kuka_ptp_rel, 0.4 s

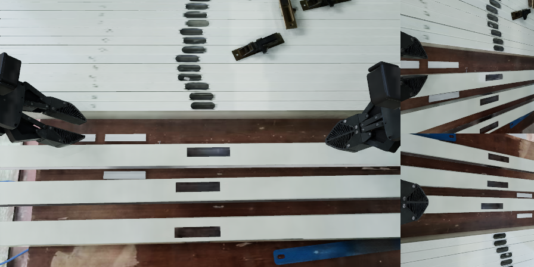R joints -28 -62 34 -122 -11 41 69, 398 -177 104, 1 51 -86, 100 0 1, 0. L joints -36 60 -45 -85 20 2 -72, 435 253 59, -2 -69 -72, -100 2 1, 27. Camera 157 43 781, 35 0 -94, -1 -100 0

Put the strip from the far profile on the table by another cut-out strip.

L: PTP_REL {A1 -2.56, A2 5.82, A3 3.24, A4 0.25, A5 4.25, A6 -0.92, A7 -6.72}
L: GRIP(28.3)
